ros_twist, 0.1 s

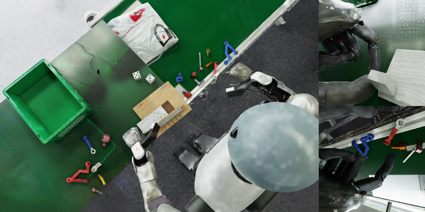R 246 -344 108, 18 18 -97, 98 -2 18, 55, tips 96 90 104, 39 160 136, 15 103 70, -4 109 76, -20 105 68. L 372 203 26, 0 -17 -98, -100 1 0, 0, tips 88 -116 93, 39 -123 124, 15 -101 70, -3 -112 70, -17 -107 70. Camera 246 168 1236, 14 -12 -98, -68 -73 -1

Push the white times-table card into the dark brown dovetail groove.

right_twist: {linear: {x: 0.000, y: 0.000, z: 0.000}, angular: {x: 0.00, y: 0.00, z: 0.00}}
right_gripper: {position: 0.054}
right_thumb: {thumb_x: 0.000, thumb_y: 0.000, thumb_z: 0.000}
right_index: {index_x: 0.000, index_y: 0.000, index_z: 0.000}
right_middle: {middle_x: 0.000, middle_y: 0.000, middle_z: 0.000}
right_ring: {ring_x: 0.000, ring_y: 0.000, ring_z: 0.000}
right_little: {little_x: 0.000, little_y: 0.000, little_z: 0.000}
left_twist: {linear: {x: 0.004, y: -0.036, z: 0.005}, angular: {x: 0.00, y: 0.00, z: 0.00}}
left_gripper: {position: 0.000}
left_thumb: {thumb_x: 0.000, thumb_y: 0.000, thumb_z: 0.000}
left_index: {index_x: 0.000, index_y: 0.000, index_z: 0.000}
left_middle: {middle_x: 0.000, middle_y: 0.000, middle_z: 0.000}
left_ring: {ring_x: 0.000, ring_y: 0.000, ring_z: 0.000}
left_little: {little_x: 0.000, little_y: 0.000, little_z: 0.000}
